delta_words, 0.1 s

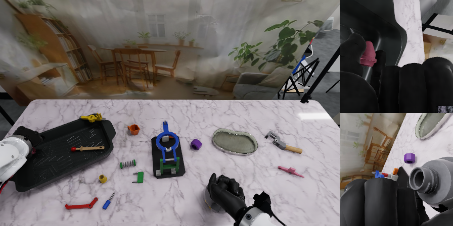R 189 576 244, 44 52 73, 86 -1 -51, 62, tips -37 -110 190, -21 -195 204, -24 -135 99, -2 -129 88, 10 -129 84. L -555 642 384, -30 95 -9, -30 0 96, 20, tips -11 141 196, 0 163 186, -23 135 90, -9 132 79, 7 126 76. Camera 705, 0 73 68, 100 -1 0

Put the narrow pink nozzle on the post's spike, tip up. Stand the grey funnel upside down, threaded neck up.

R right 2 up 3 away 3 tipaway 0 open 12t495505499i494493501 L right 0 tipaway 0 close 13t500500500i500500500
